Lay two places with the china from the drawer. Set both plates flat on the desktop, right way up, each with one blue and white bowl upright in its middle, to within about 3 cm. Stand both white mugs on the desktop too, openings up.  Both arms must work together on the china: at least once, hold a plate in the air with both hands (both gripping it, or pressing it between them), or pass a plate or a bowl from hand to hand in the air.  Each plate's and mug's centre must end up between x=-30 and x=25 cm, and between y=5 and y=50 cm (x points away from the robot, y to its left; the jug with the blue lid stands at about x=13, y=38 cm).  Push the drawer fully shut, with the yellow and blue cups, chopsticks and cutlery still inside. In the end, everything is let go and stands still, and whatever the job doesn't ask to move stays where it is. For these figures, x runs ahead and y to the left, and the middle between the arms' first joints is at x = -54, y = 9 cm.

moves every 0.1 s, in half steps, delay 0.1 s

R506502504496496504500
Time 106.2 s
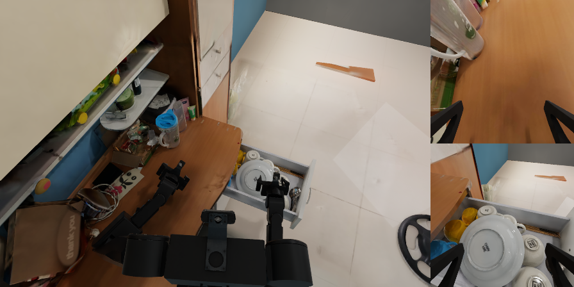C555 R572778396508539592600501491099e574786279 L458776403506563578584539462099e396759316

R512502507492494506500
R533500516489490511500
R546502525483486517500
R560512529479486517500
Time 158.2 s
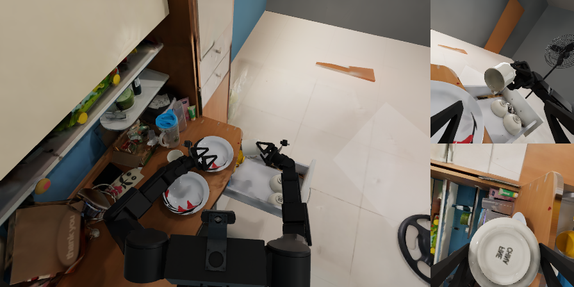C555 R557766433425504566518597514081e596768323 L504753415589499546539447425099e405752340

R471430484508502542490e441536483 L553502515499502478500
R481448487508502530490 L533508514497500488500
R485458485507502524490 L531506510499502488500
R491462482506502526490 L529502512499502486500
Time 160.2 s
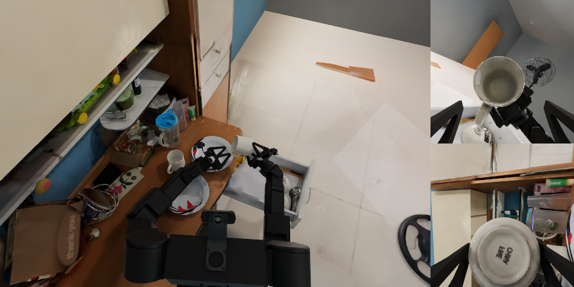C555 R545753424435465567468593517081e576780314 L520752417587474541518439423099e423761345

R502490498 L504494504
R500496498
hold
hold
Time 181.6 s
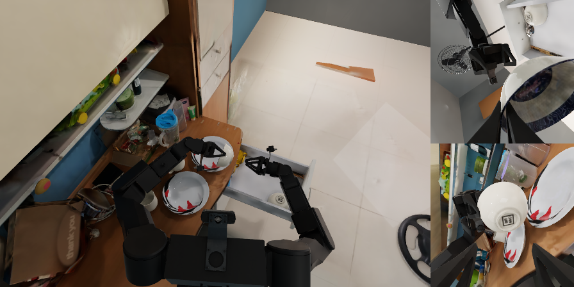C555 R542759404405508530517594530067e614759316 L517749409592539491471580553006e414732362

R564520470488502467500 L482518533522508535495
R564528466486500461500 L484520529522508533495
R562536468486500459500 L488520527522508533495
R554538469486498461500 L491520525520510533495
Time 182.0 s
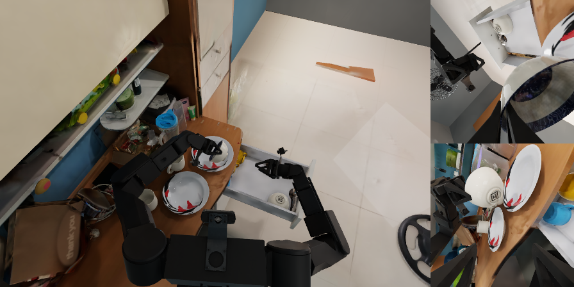C555 R556764400411533531540590520067e624752311 L512754415579562494457561566006e415723366

R549538473486498461507 L497520522522510533495
R551538475488498461507 L499518522522510533495
R549542475488498461508 L497520518522510533495
R549550475486500461500 L497522518522510533495
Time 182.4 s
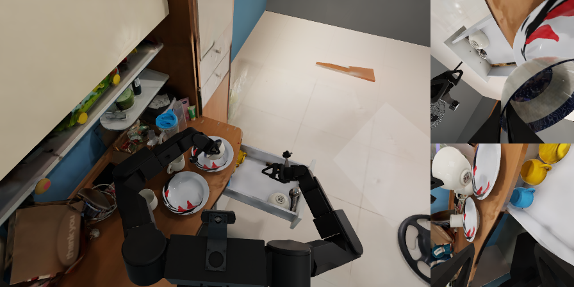C555 R566772396423558527562577511074e630744310 L509760418561579500450539577006e418717370

R543550475484498463506e512478501 L497522516522510531495
R543552475484498463500e510480505 L499522516522510533495
R539552480486500463506 L499522514522510533495
R543556479486500461500 L501522514522512533495
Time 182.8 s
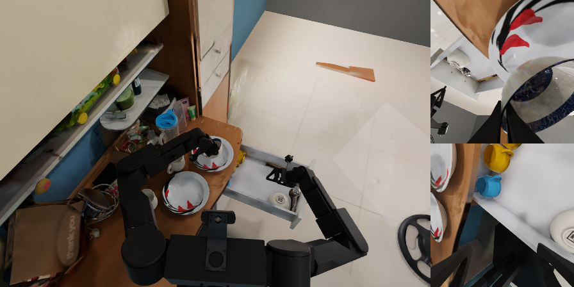C555 R575783393442579520581559503080e632740310 L507766421542590510450514585006e423713373

R539556480484498463505 L503522510522512533495
R537558480484498463500 L503522510522510533495
R537562482484500463500 L504522506522512533495
R537568482482502463500 L504522506522512533495
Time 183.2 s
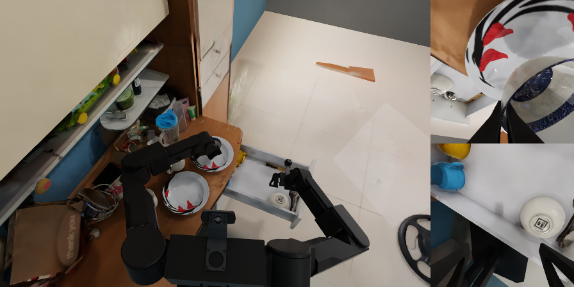C555 R583793389465593512594535499085e632737314 L505773424521595522455489588006e428710375

R531572484482502463500 L510524501518510527495
R521572487484502465500 L512524499513510519495
R515572487486500473500e478504539 L512528497509508512495
R517574487487500479500e480504533 L506532500504502506495e527486508
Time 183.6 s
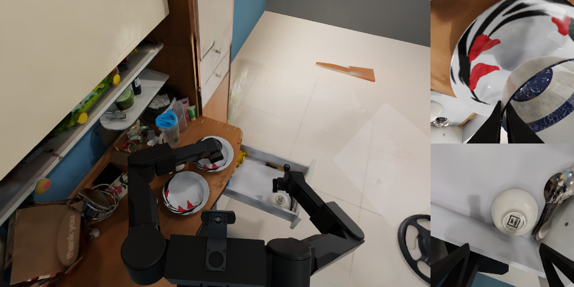C555 R589806387490599504599510495085e629738320 L505779425506595532463473589006e434709377

R519570489491502484500 L504536500e525486509
R516568493496502492500 L500530502
R507562490496500496500 L501510514
R509562481494502496500 L501508512
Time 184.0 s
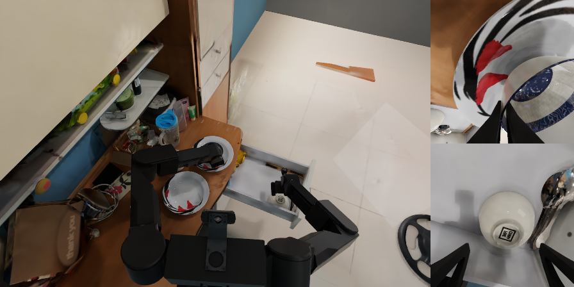C555 R591816388497600502600503494085e626740324 L506786423506595531465472589006e438709378

R505552480492500498500 L502506506e514486505
R503540482494500498500 L502504504e516480505
R503526486 L500498504502500504525
R501520482 L500498504502500502525
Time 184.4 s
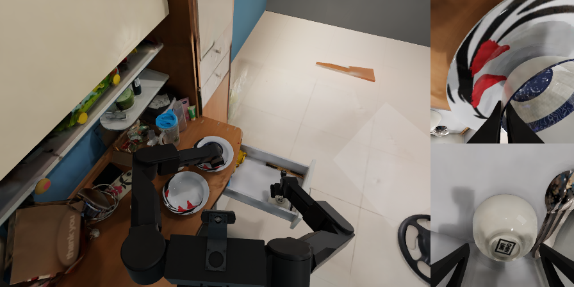C555 R592822388498600501600502494085e624742325 L506787424505594532464471589008e439707378

R501516484 L502498502500500500520
R501516484 L502498502
R501516484 L502498504
R501516484 L502498504
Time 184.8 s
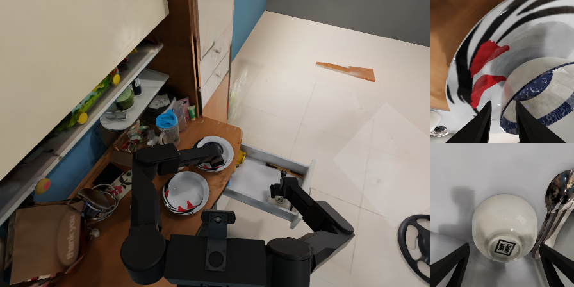C555 R592823388498600500600502494085e624743324 L506787424505594533464471589029e439707379

R501514486
R500508494 L498494500
L498490496
L498476492
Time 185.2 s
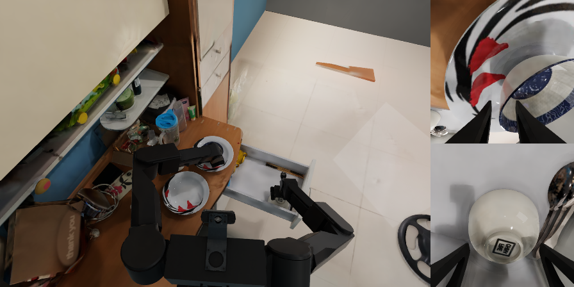C555 R592825386498600499600502494085e624743324 L506786425505594533464471589029e440706379

L497468486
L501466482e486470501
L495474486e486474499
L489480491
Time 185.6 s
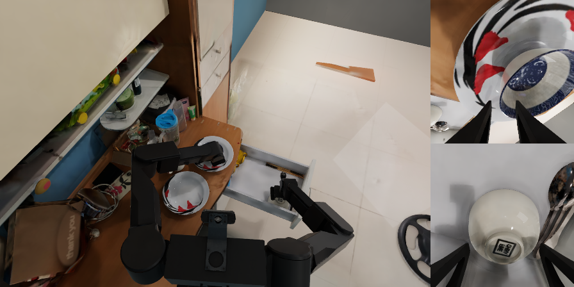C555 R592825386498600499600502494085e624743324 L507781423505594533464471589029e439703379

L489488489
L491488486
L493484488
L493482490
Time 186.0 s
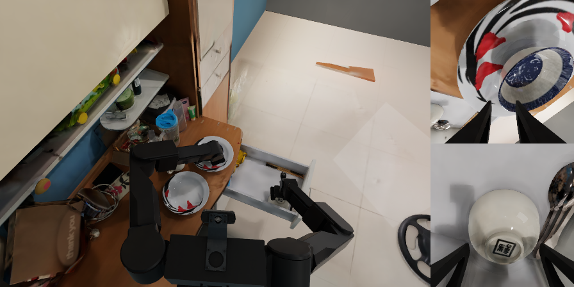C555 R592825386498600499600502494085e624743324 L506778422505594533464471589029e438701379

L493488490
L496490492
L494492492
L496494494
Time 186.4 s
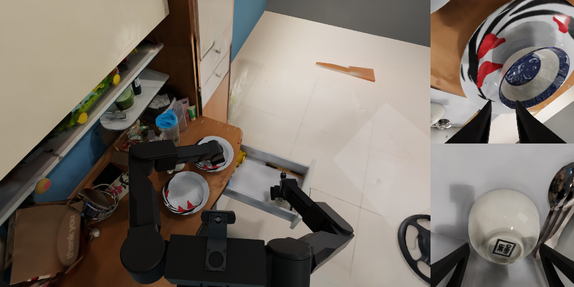C555 R592825386498600499600502494085e624743324 L506777422504594533464470589029e438700379

L494494494
L494496496
L494496496
L496496496
L498496496
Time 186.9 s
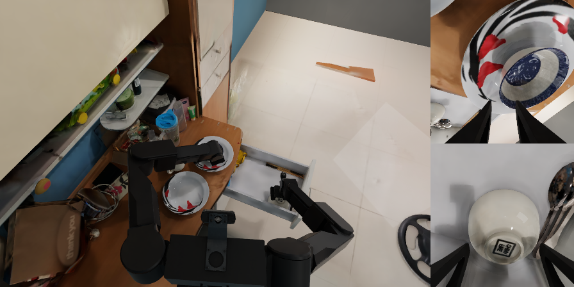C555 R592825386498600499600502494085e624743324 L506777421504594533464471589029e437699379

L502496498
hold
hold
hold
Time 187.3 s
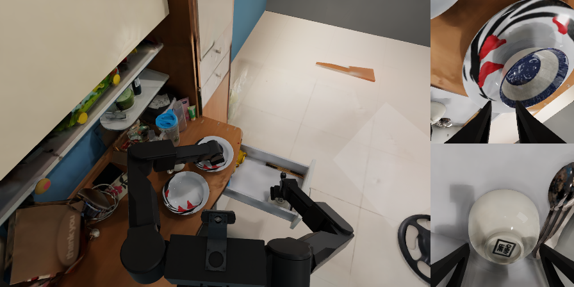C555 R592825386498600499600502494085e624743324 L506776421505594533464471589029e436699379

hold
R500498500500500500460
R500498500500500500460
R500498500500500500465
R500498500500500500486
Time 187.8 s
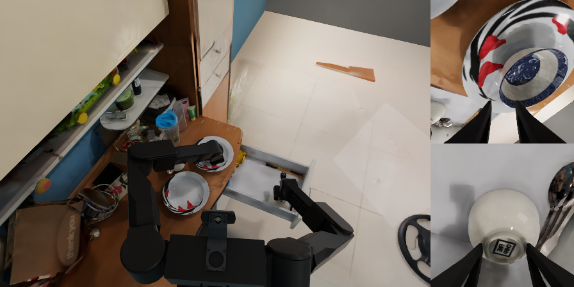C555 R592825386498600499600502494048e624743324 L506776421505594533464471589029e436699379

R500502498500500500495
R500502498500500500495
R500502496
R500502498500500500460
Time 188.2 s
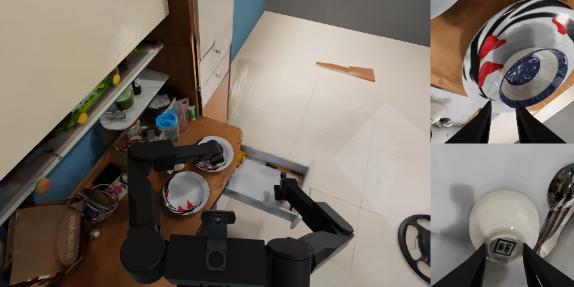C555 R592824386498600499600502494043e624743324 L506776421505594533464471589029e436699379

R500500498 L500498500498498498500
R502488504 L500492498492494492500
R504476508 L498488500485488489500
R507454522 L496484504479482485500
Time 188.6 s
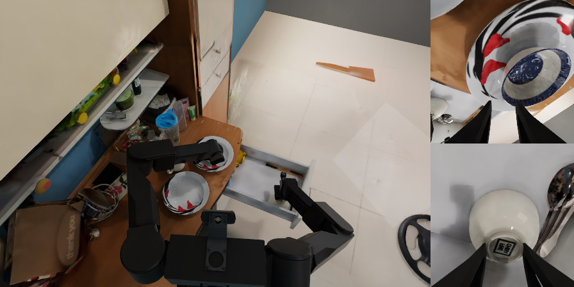C555 R592824386498600498600502494043e624743325 L506775420508595529461476589029e435699378

R510434535 L496482506475478481500
R507416544505500510490 L493482514475474479500
R503410544505502518490 L487486515473472482500
R506436530505502512490 L489502511483482491500
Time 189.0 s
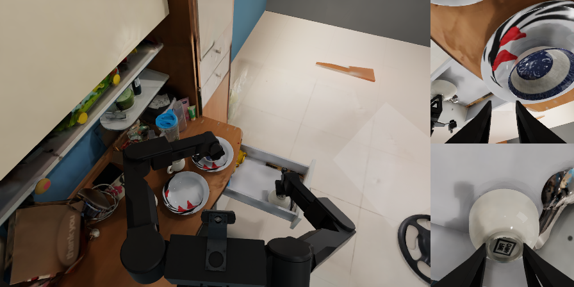C555 R592816389495600495600505494043e625739326 L507769419518597513448498585029e432699377

R500430532507502518490e520462503 L490504509483484489500
R484420527506502530490e522460499 L492498504477480483500
R500430528507502516490 L488500509483482489500
R495432522505504520490 L487500511481482489500
